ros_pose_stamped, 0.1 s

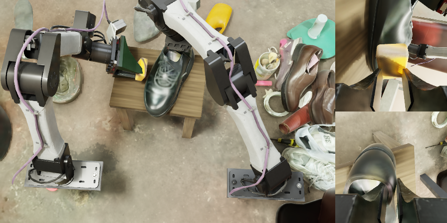R 380 -49 329, 20 -38 -90, -27 -91 32, 14. L 303 93 342, 0 -94 -35, 0 -35 94, 30. Camera -115 -15 1292, 30 2 -95, 5 -100 0
right_pose: {position: {x: 0.3804, y: -0.0487, z: 0.3292}, orientation: {x: 0.968, y: -0.115, z: 0.127, w: 0.183}}
right_gripper: {position: 0.0139}
left_pose: {position: {x: 0.3031, y: 0.0928, z: 0.3417}, orientation: {x: 0.823, y: 0.000, z: 0.003, w: 0.569}}
left_gripper: {position: 0.0297}

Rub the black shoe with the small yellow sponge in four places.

right_pose: {position: {x: 0.3771, y: -0.0450, z: 0.3273}, orientation: {x: 0.971, y: -0.107, z: 0.122, w: 0.175}}
right_gripper: {position: 0.0000}
left_pose: {position: {x: 0.2791, y: 0.1018, z: 0.3614}, orientation: {x: 0.814, y: 0.025, z: 0.049, w: 0.578}}
left_gripper: {position: 0.0179}
